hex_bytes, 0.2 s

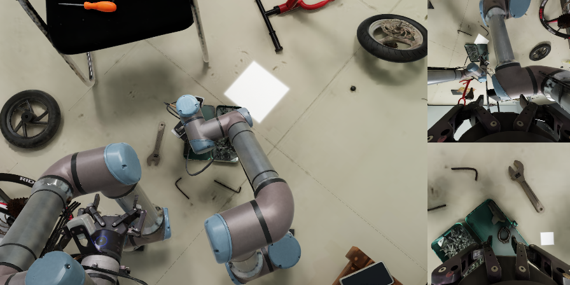R -135 1366 342, 0 100 -1, -70 1 71, 50. L -269 815 38, -4 59 81, -99 -11 3, 88. Camera 1439, -4 98 20, 100 4 0

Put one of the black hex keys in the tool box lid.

8008008008008008006D3800800800800800800001
